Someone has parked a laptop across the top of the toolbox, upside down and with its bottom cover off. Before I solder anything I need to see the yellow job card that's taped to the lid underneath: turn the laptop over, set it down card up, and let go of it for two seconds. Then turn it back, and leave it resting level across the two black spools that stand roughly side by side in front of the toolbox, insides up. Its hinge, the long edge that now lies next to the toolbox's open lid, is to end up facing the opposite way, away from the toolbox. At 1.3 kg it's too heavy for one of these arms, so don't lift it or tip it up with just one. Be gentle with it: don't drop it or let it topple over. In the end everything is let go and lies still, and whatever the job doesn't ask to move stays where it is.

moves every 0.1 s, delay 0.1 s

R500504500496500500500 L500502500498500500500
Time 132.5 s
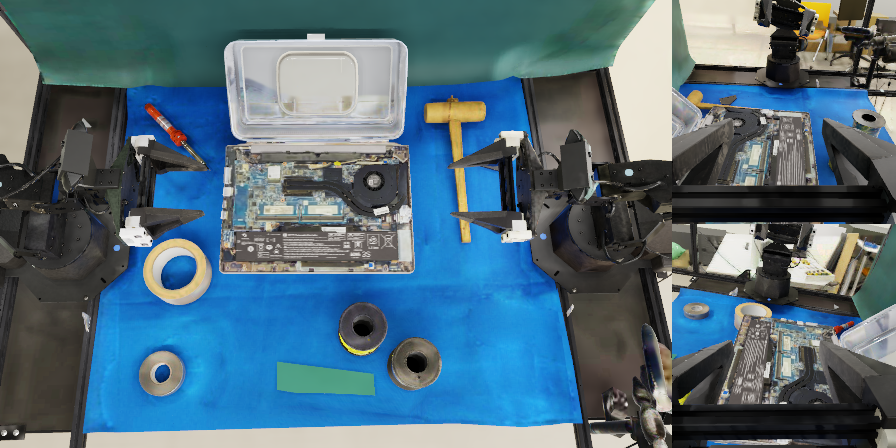C571 R540682323400506498497483599063 L455681322600503504504496400062

R499508499493500499500 L500504500497501501500
R498514499488501501500 L500508501493501501500
R497518499485503502500 L501512503490501501500
R497524497481503503500 L503521504483501500500
R496528495478503503500 L505528504478502499500
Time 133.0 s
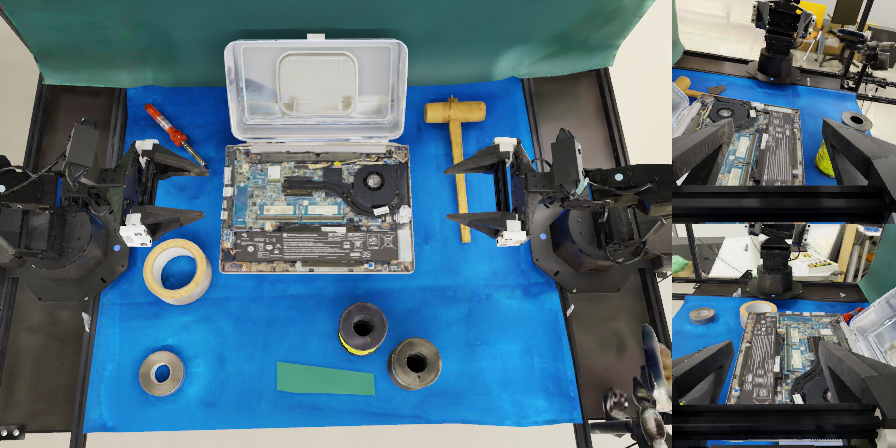C571 R539688323400506500500499600063 L455684322600504502503481402062

R496531496474504501500 L504534504474503501500
R497532497472504499500 L503537505471504504500
R499531496471503495494 L500535504471505508500
R499529496471503493494 L498533503472506512500
R500527496472502491493 L495531502474506516500
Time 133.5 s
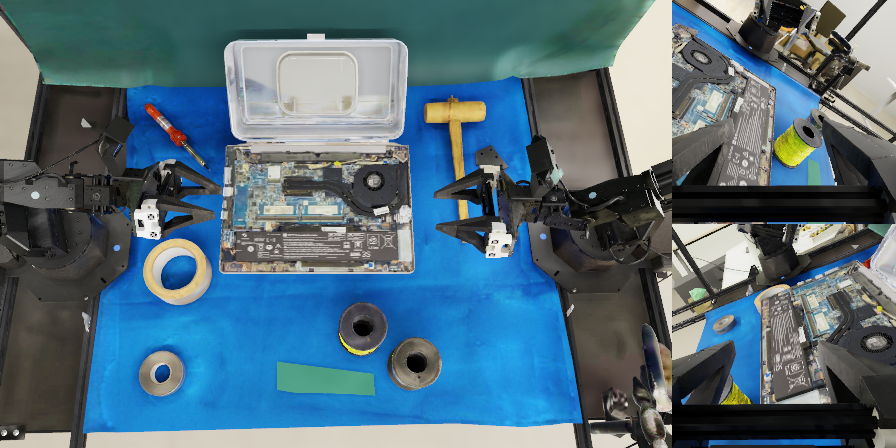C571 R538702322401510504508541591060 L456699324600509495502438422062

R500525495473502491500 L493530501475506519500
R501523496475503490500 L492527501478505521500
R501521497476503490500 L492523502480504521500
R500518498478503491500 L492519502483502520500
R499514499481503492500 L493516502486500519500
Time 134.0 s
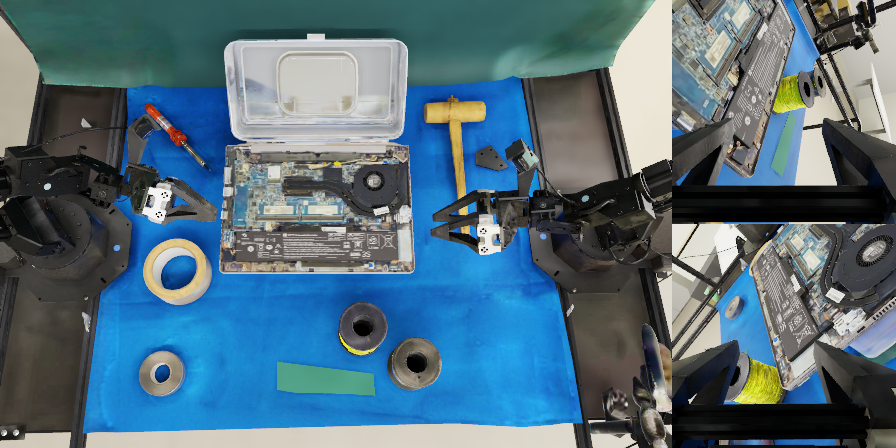C571 R539713321404526502521571567055 L453711324594530482519414453062

R498509498484503494500 L494513502489499516500
R498506498487502495500 L495510502491499513500
R497503498490502496500 L496508503494498510500
R497502499493502497500 L498505504495498508500
R496498499496501500500 L500501504498499504500
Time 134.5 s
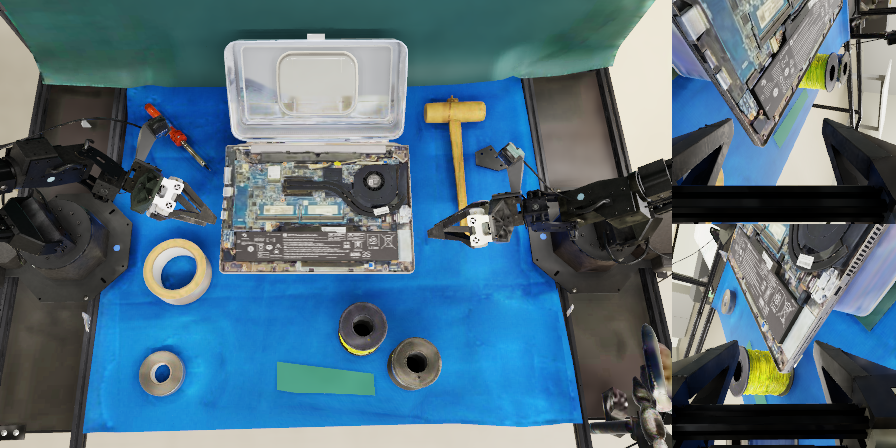C571 R539720320408539499535583543055 L449719324583549474543413474062

R497497500 L501498504
R497495500 L502497503
R497495501 L502497503
R497495500 L502496504
R497495500 L502496504
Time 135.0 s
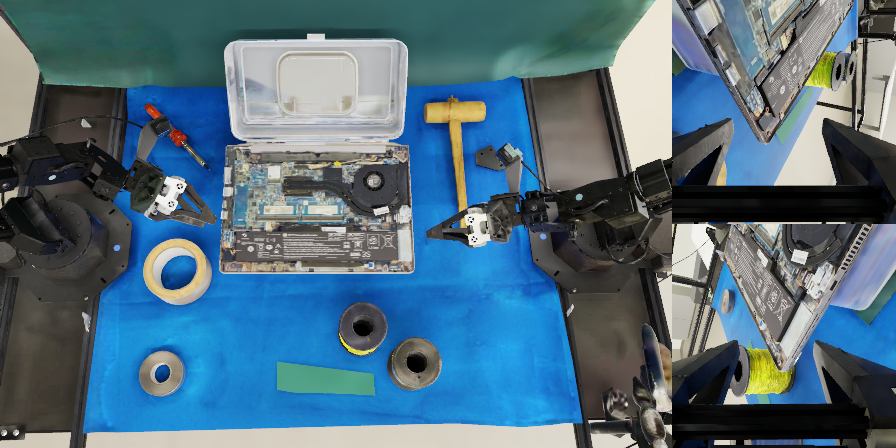C571 R539720320408540499536584540055 L449720324582551473546414476062

R497495500 L502497503
R498496500 L501498501
R499498500 L501498501
hold
hold
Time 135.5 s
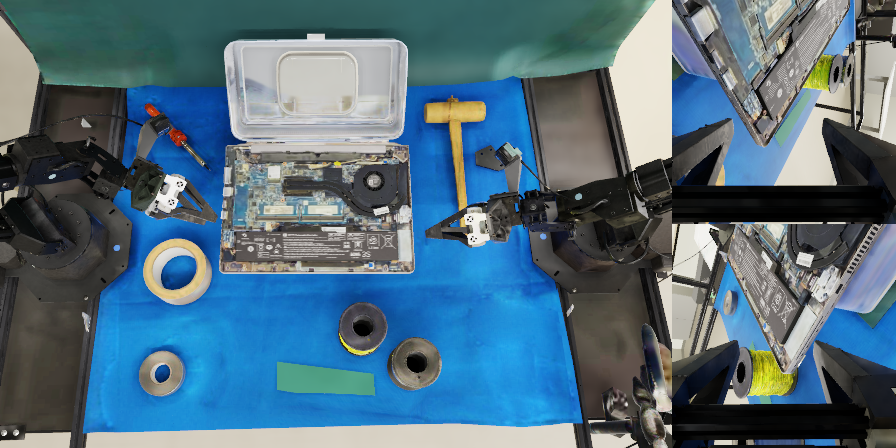C571 R539719320408539499535584541055 L449719324582550474545414476062

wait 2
R500506499494502498500 L498505499497498503500
R500513498487504497500 L496510499494496506500
R499519498479506495500 L494514498490494510500
R500522497475506494500 L491517497486493514500
R499520498476506494500 L493516495486493515500
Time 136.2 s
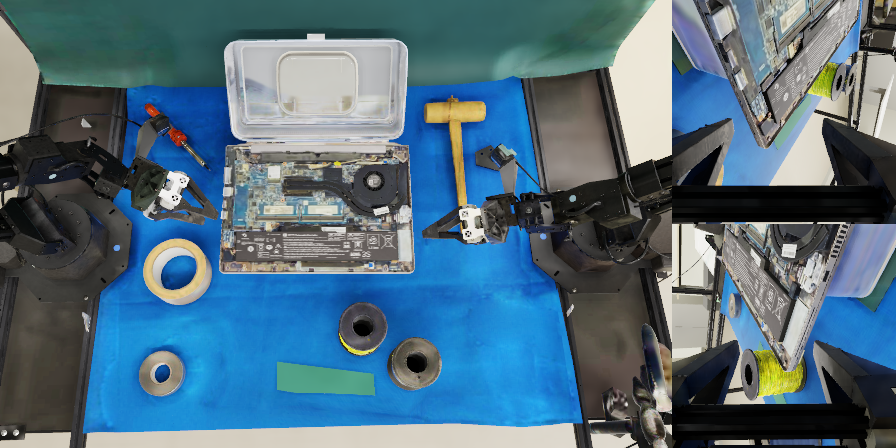C571 R538723320409542497540589522055 L448721325580554475552416486062

R497518498479505494500 L496513495488493514500
R489518498488503495500 L507517492494496509500
R482518498495501498500 L516521490498499504500
R478517497 L521523488
R477515497 L522522489
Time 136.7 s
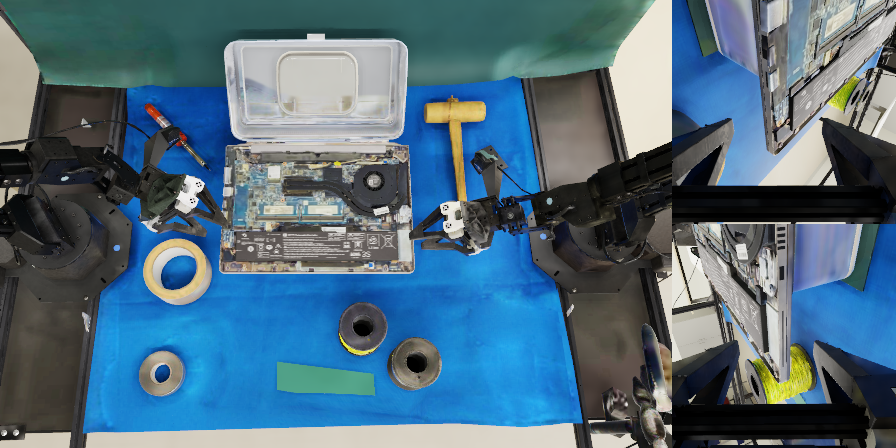C571 R533730319412546493547589499055 L450728323575561474563423500062

R482512497500500499495 L517517492498499502492
R487509496500499499495 L512512493498499502492
R495507496500499499487 L506506496499500501484
R498504496500499500489 L502504496499501500488
R501503496500499499486 L501502497499501500486
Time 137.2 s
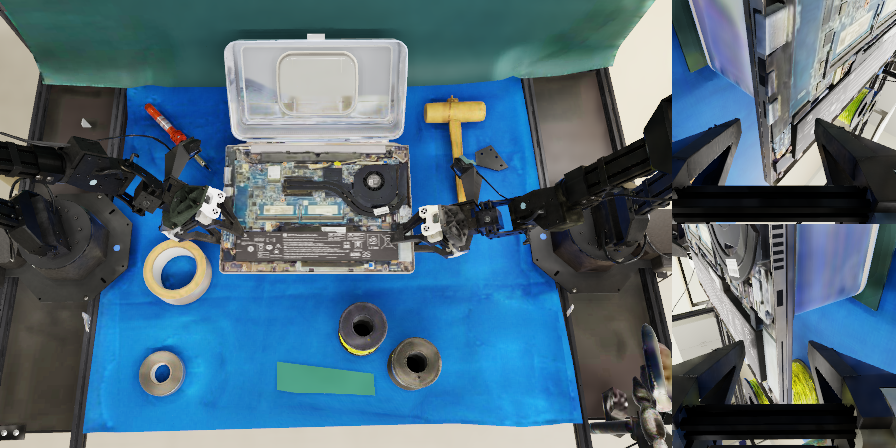C571 R527734319412546493547588498046 L457733321574562474564423501050

R502502496500499499491 L500502496499501501491
R502502496500499499487 L499503496500501501486
R503504496500499498490 L498504496500501501490
R503505496500499498470 L497505496500501502466
R504507496500499497473 L496505497500501502468
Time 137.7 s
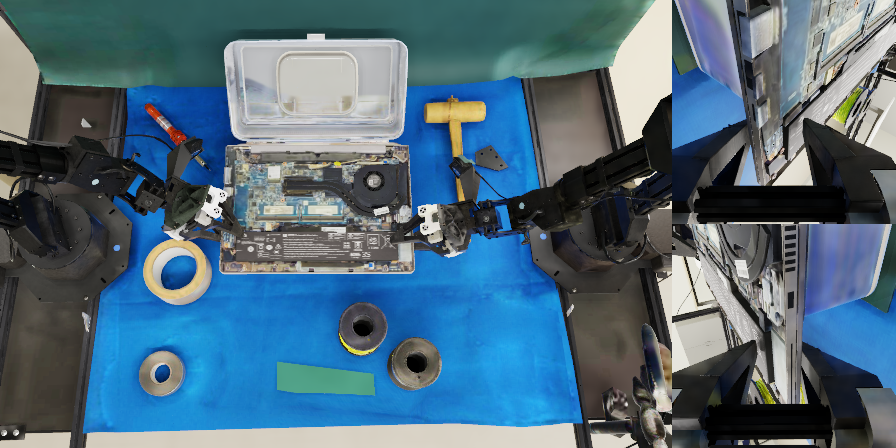C571 R525733319411545494545589498028 L458733321576560474562422501033

R504501496500499497473 L496501497500501502468
R504496496500499497473 L496497497500501502468
R504489496501499498490 L496490496
R504483496502499498490 L496484496502501501490
R504477494503499499490 L497479496503502501490
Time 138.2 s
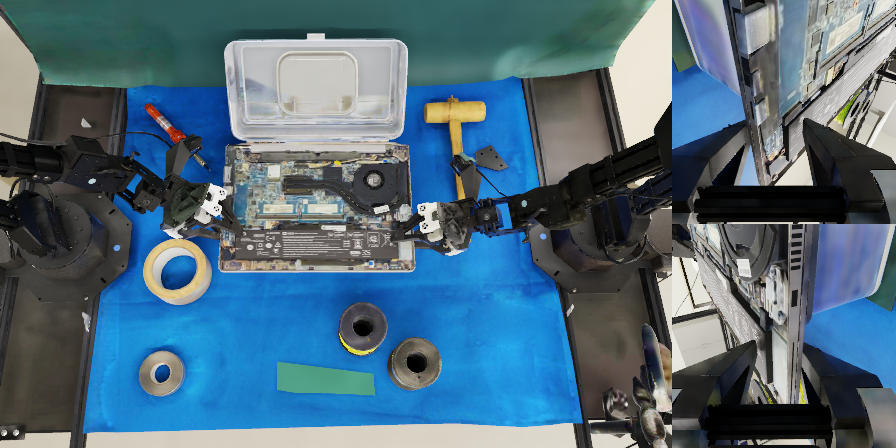C571 R525730319411546494546589498028 L458730322575561475564423501033

R504475492503499499490 L498475496503503500490
R505482489503501499490 L499480497502506500490
R505488486502502499490 L500487498502507500490
R506495482501504499490 L501493498501509500490
R506498479501505499490 L502495497501510500490
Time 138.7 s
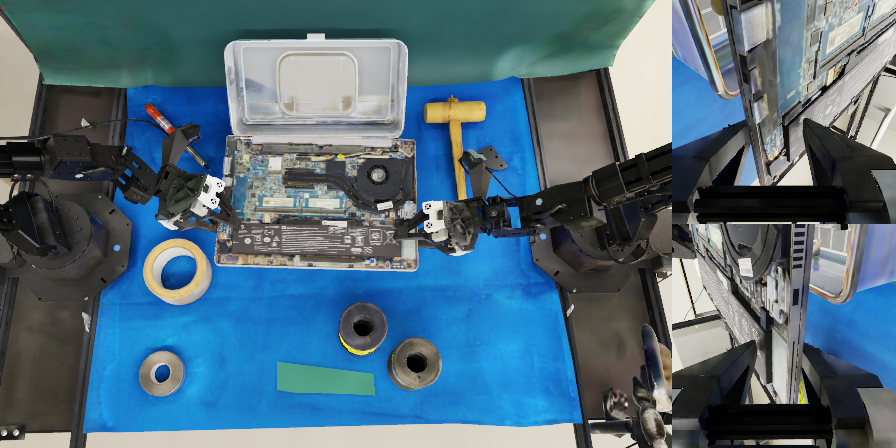C571 R526722317412547500547588498028 L458723322573563474564423497033

R506500474500507499490 L505497498500512500490
R506501472500509499490 L507498500500513500490
R506501464500513499490 L511498501500517500490
R505500457501517499490 L514498501500520500490
R504499445501521500490 L521497498500525500490
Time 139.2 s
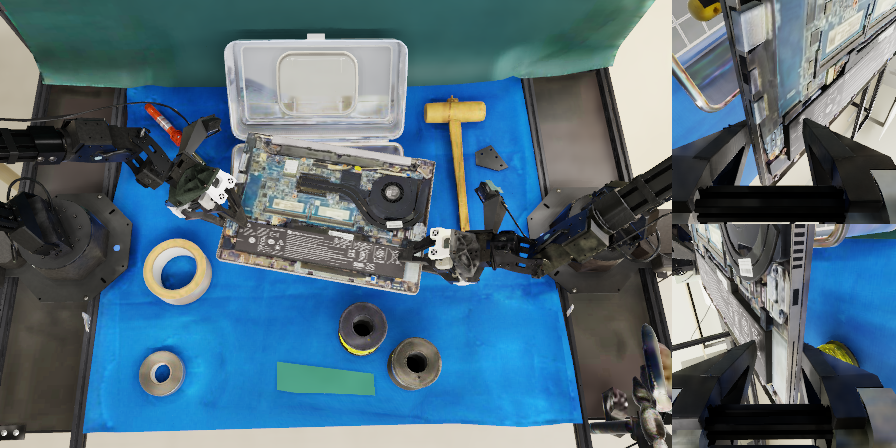C571 R528722307413547515546588490028 L462722323567563461563423486033

R504497437502525500490 L527496495500528500490
R504496432502524500490 L532495487500528499490
R504495431502522499490 L533495479500525499490
R504494432501517500490 L530495468500520499490
R504493433502513500490 L527495461500516499490
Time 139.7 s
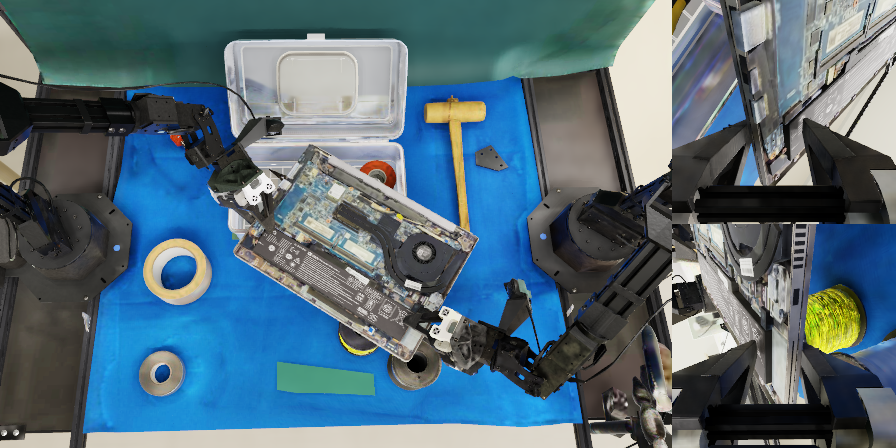C571 R529722280424546546539589475028 L474722320548562438553423464033

R505493437501508500490 L522495455500512499490
R506492441501505500490 L519494454500509499490
R506491446501502500490 L515494454500506499490
R506491450501501501490 L512494455500505499490
R505490455 L510493458500503499490
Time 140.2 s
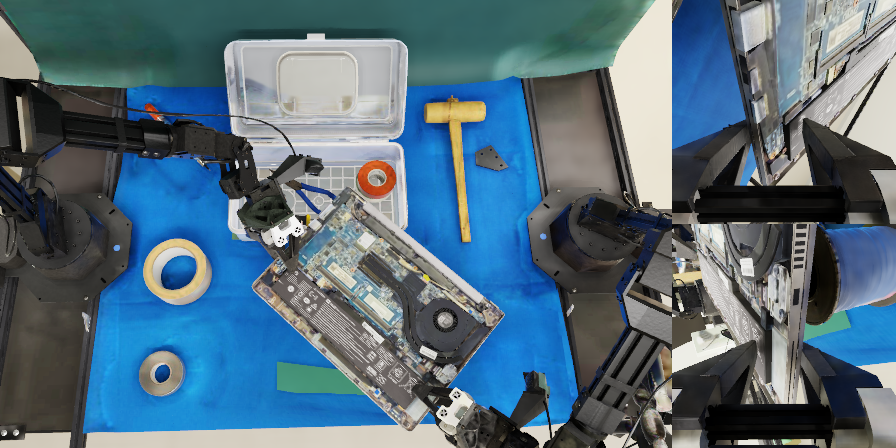C571 R531722255432546558535589470028 L483722303538563432547424456033

R505489459 L508493461
R504495469501498500490 L506499470500502499490
R502500478 L505506479
R501504487 L503510488
R500505492500497500490 L501510493
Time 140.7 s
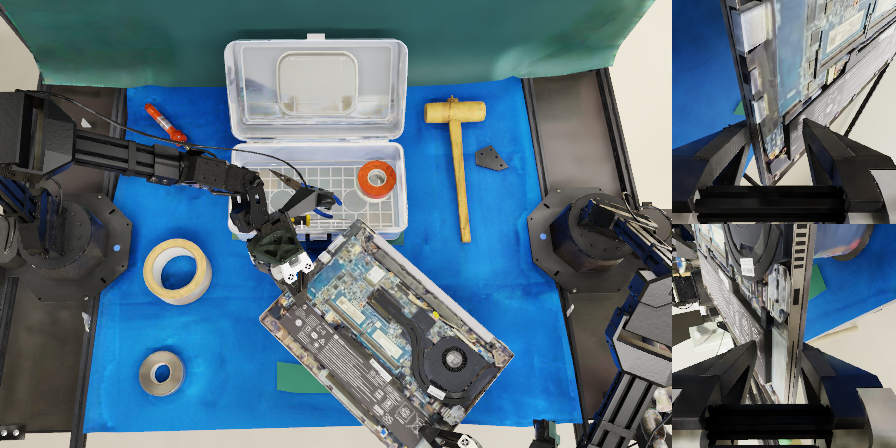C571 R534725243433545559534589470028 L486725291536563431547424455033

R499503495 L500508494
R499501495500497501490 L499506495
R499501495500497501490 L498504495
R498501496500497501490 L498503494
R498502496499497501490 L498502495
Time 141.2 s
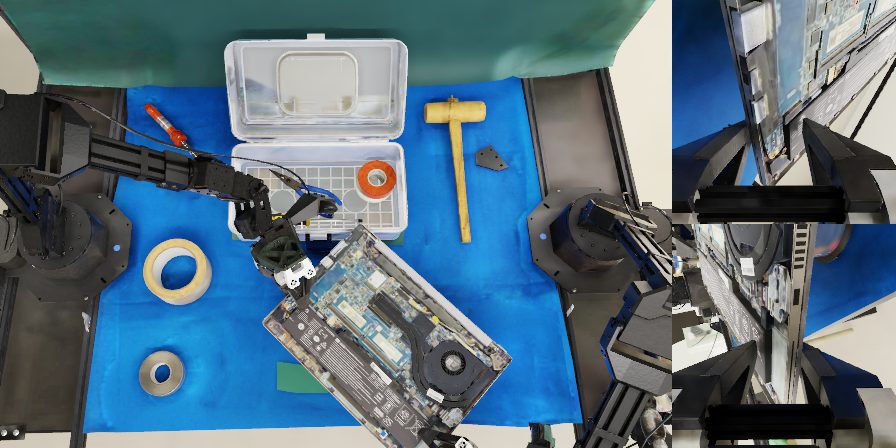C571 R534730242434545560535589471028 L486730291536563432545424454033

R499502496499498502490 L498503495
R499501497 L498502495
R500501497 L498502495
R500502498 L498501494
R500501497 L498501494
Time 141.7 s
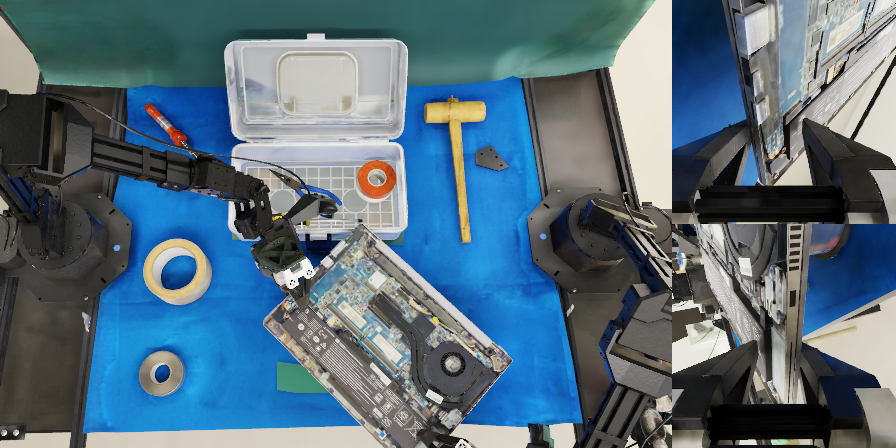C571 R534731241432543559533590472026 L486731291536563431544423453032

R500501497 L498501495
R501501498 L497502495
R500501497 L497502495
R501500497 L498501495
R501500497 L498501495
R501500497 L498501495
R500501498 L498501495
L497502495
R500500498 L498501495
R500501498 L498501495
R501502498499498499528 L498502495499499501526
R501502498499498499528 L498502495499499501526
R501502498499499499523 L497503495499499501522
R502500502500500500505 L495502496500500501505
R503499501 L495501498
R502497501 L496500500
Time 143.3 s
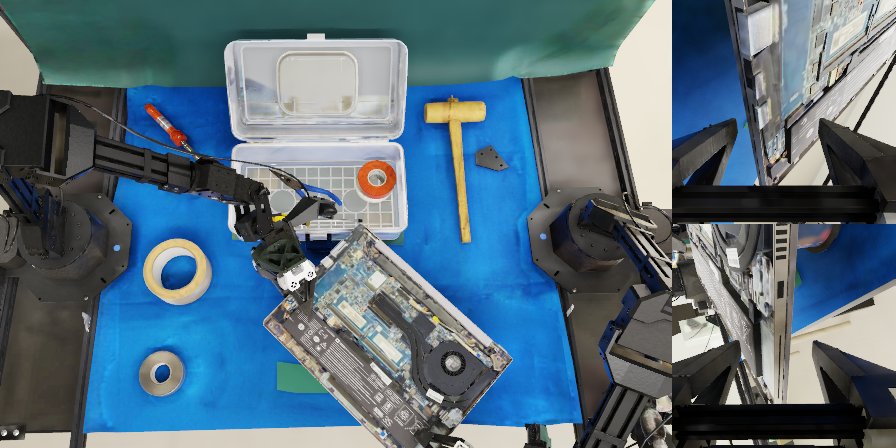C571 R533732240432546557535589471053 L487732290537562431545423455056

R509492496 L493495505
R516488490 L490489511
R522483486500499500500 L489483517
R524481484499498499500 L490479520
R523478495497495495500 L489479516499498498500
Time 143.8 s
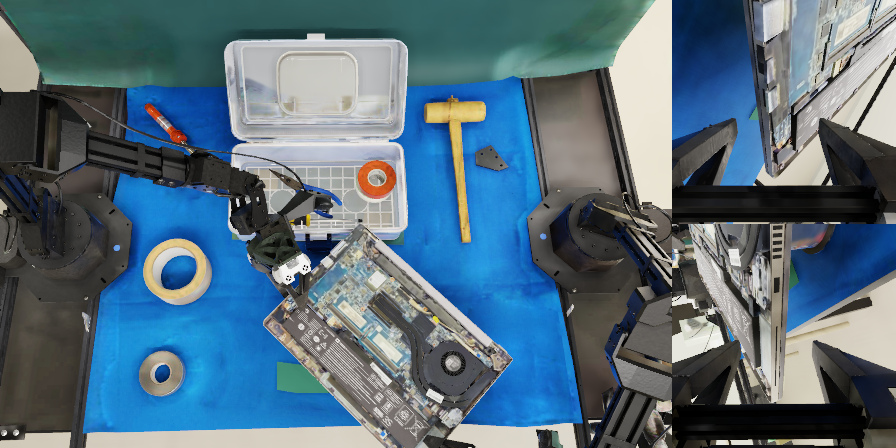C571 R538731238432546557536589472053 L484730293536563431546424454056

R521473504494493493500 L488480511498497498500
R520468520493490489500 L486479502497494496500
R521468530492487487500 L486476496496490494500
R522468546493484485500 L486476489494486491500
R520469558494483485500 L486476483493485489500
